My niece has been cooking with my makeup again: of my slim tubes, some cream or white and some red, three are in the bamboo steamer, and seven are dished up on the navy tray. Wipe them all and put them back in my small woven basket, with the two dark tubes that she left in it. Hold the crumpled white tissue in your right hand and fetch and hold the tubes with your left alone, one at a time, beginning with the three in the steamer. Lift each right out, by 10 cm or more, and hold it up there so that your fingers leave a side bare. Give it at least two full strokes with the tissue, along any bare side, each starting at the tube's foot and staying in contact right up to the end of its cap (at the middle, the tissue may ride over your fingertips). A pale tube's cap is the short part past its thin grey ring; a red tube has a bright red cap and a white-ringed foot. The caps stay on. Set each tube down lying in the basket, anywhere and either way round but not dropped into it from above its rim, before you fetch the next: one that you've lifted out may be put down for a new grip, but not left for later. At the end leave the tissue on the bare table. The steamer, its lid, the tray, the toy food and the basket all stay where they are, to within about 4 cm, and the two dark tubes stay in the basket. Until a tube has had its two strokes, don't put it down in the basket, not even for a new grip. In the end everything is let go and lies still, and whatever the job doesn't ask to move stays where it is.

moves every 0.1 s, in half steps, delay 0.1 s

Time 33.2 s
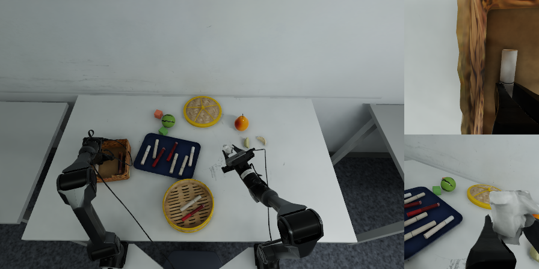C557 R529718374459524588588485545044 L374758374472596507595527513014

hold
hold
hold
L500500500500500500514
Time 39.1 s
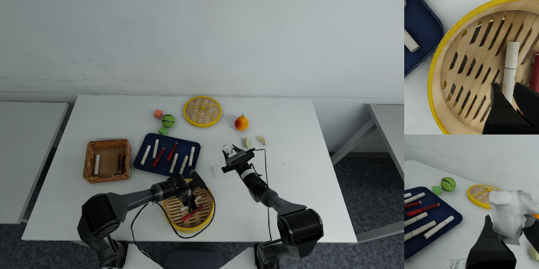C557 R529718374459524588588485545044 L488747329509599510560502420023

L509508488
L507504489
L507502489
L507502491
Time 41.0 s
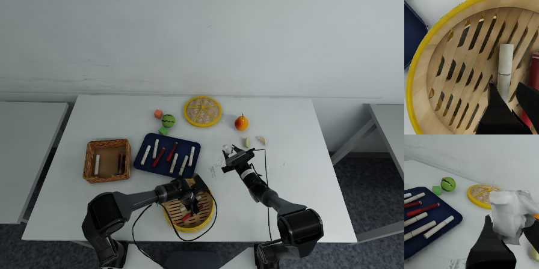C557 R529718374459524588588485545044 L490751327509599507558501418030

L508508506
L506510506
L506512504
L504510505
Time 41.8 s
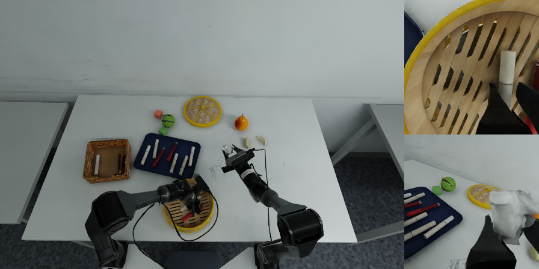C557 R529718374459524588588485545044 L492753328510599508558501418030

L498500501500498500470
L498498501500498500470
R488502491498496501500 L497482499500498500486
R475504483498494501500 L495466498500500500487
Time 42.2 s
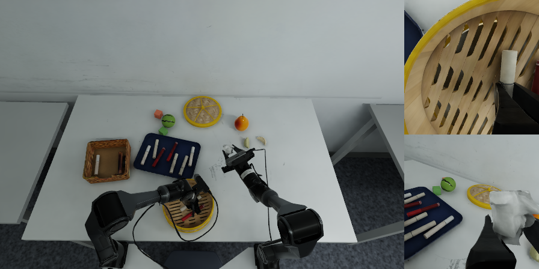C557 R529718374459524588588485545044 L492753327510599508558500419014

R458508472498490501500 L490438497499490496487
R449512465498488501500 L489414498497482492487
R453510470500488500500 L490414501499478490490
R453506468500488500500 L483416512496474489490
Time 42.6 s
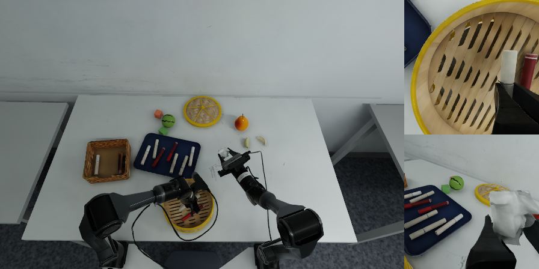C557 R522720369454525585585486550044 L490744326512599507563498422014

R448506468501488502500 L475416524495468487490
R455508469499490503500 L476426528495472487490
R453508468499488503500 L471432538497470486490
R445512464498486501500 L464436547495468487490
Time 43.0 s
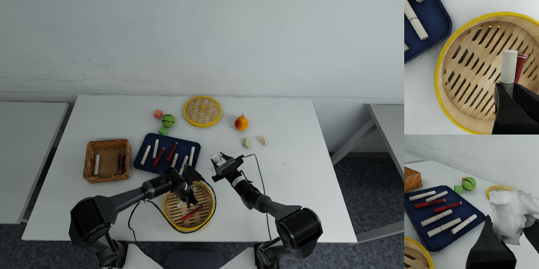C557 R515720364449524582582487555044 L486733330517598507574492434014

R454512472500490500500 L470448540496474489490
R451516469498488501500 L467448546496474489490
R445520464497488499500 L463448551497472486490
R456518471497490499500 L470456542498478488490
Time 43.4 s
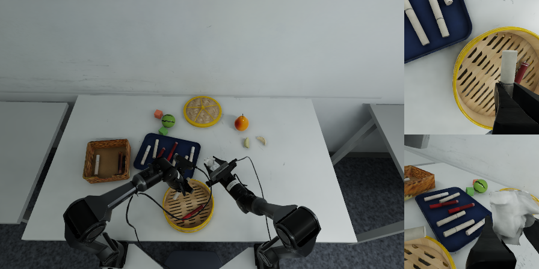C557 R506721358443524578578488561044 L480727338521597507584486447014

R455520469497490499500 L467452546498478488490
R447520466497488499500 L464448549498476488490
R458518472497490499500 L472456540499480490490
R455518469497488499500 L468452541499478490490
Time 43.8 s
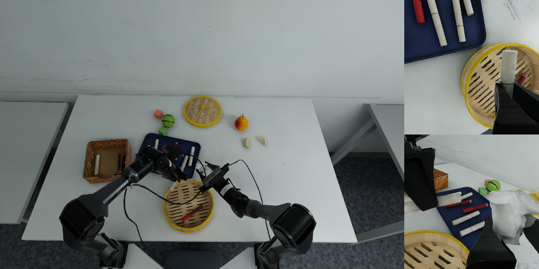C557 R499723353438524575574488566044 L475722346525596509590480460014

R448518468498488501500 L464446547497474486490
R454516472498490501500 L469452539498478488490
R452514473498488501500 L467448539498478488490
R445512471498488501500 L464444542496474489490
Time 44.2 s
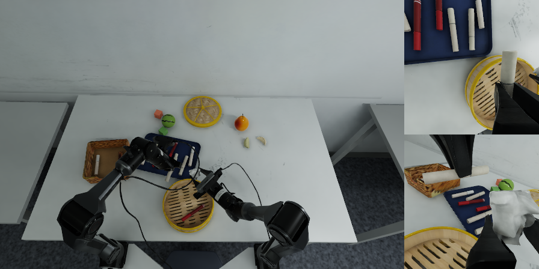C557 R492725348434525571571489570044 L470715352530595512592475472014

R451510475500490500500 L467448537496476489490
R441510477500488500500 L478468523495484493490
R431512478500486500500 L490486508497494497490
R423512485499484503500 L497492503
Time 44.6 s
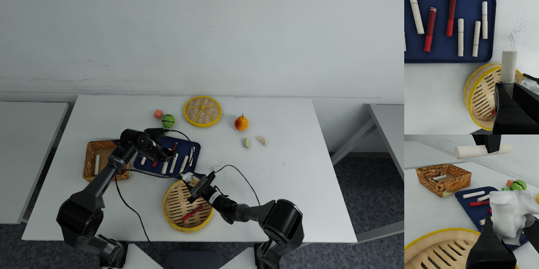C557 R483726344429525566566490575044 L466710357532594513594470482014

R428510494499486503500 L499492503
R441508500499488503500 L498492501
R448502497498488501500 L498492501
R454500497497488499500 L498494501
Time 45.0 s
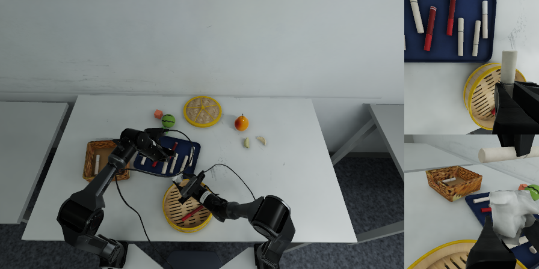C557 R474727344425523562562490578044 L466709357532594513594470482014

R460500495497490499500 L499496503
R468502494497490497500
R473504495497492497500
R473506495497492497500
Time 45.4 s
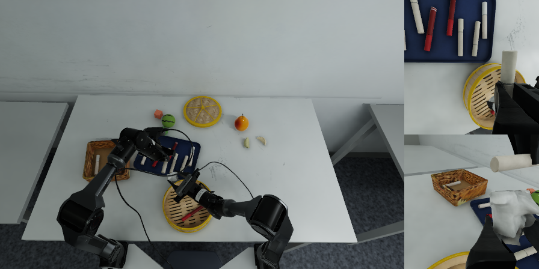C557 R470725344423523559559491580044 L466709357533594513594470482014

R473504497497494499500
R473504497497492499500
R479506495497494497500
R485510495497494497500
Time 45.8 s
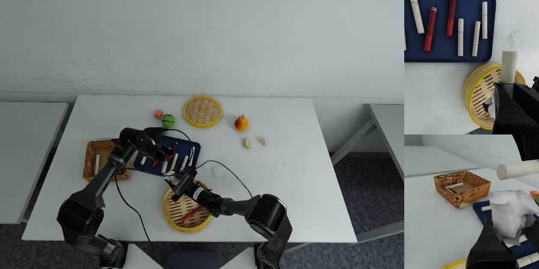C557 R467724345422523558558491581044 L466709357533594513594470482014

R490510495
R490510495
R490510495
R490510495
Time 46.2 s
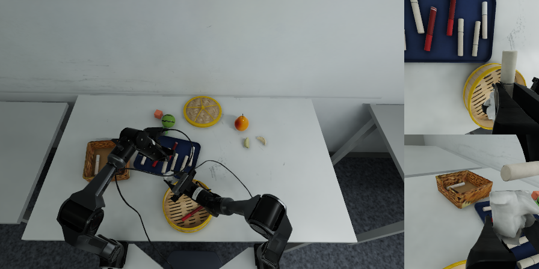C557 R467725344421524557557491582044 L466709357533594513594470482014

R492508496
R497504497
hold
hold
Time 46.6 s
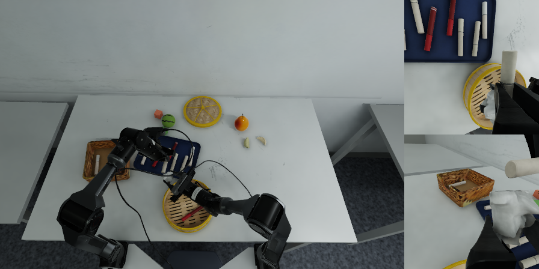C557 R466726344421525556556491582044 L466709357533594513594470482014

hold
R491472499
R482446498
R487452498
R496468501
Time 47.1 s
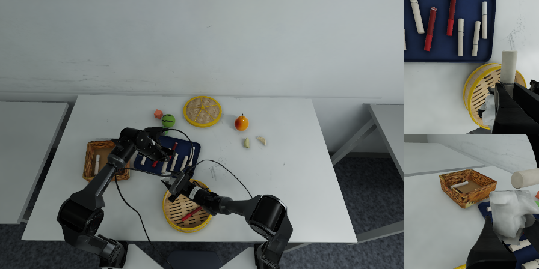C557 R464722343421527555555492583043 L466709357533594513594470482014

R503480514
R504478524504504505500
R507478544504502505500
R510478564504502505500
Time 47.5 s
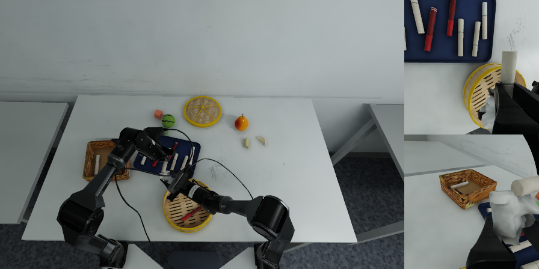C557 R464722345421528555555491583043 L466709357533594513594470482014

R512478576504502505500
R513476578504502505500
R514476580502502506500
R514478580
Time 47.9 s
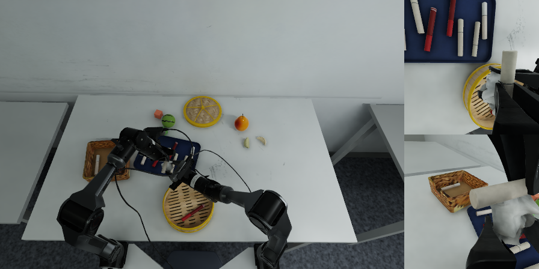C557 R466721357421528555555491583043 L466709357533593513594470482014

R514478580
R514476582502502506500
R520502561502502506500
R523530541
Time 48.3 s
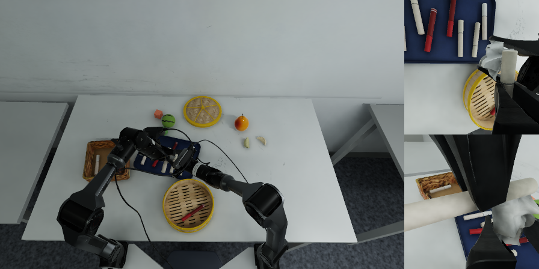C557 R467721369421527555555492583043 L466709357533593514594469482014

R519540510
R514542485
R505526454
R497510433
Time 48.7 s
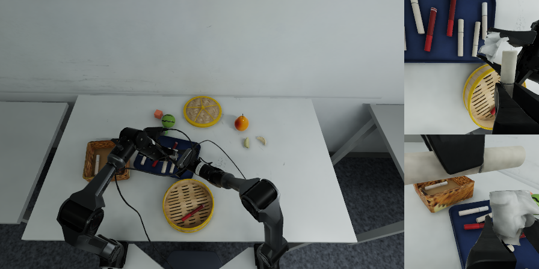C557 R470729368421527555556493583043 L466709357533594513594470482014

R493498439
R494486436506502504500
R494484430506502504500
R499486439506504504500
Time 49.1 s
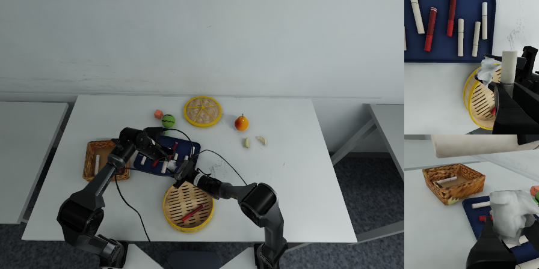C557 R467730356421527555555493583043 L466709357533594513594470483014

R494474436503504503500
R490462436503504503500
R494464453503504503500
R495454474
